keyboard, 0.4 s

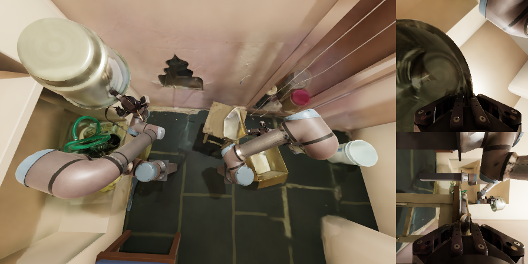R 396 971 258, -100 0 8, 0 -100 1, 23. L -351 420 282, 6 -99 -12, 70 12 -70, 7. Camera 1146, -1 97 25, 100 1 0

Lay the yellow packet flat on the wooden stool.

R> f3 z39 L> x7
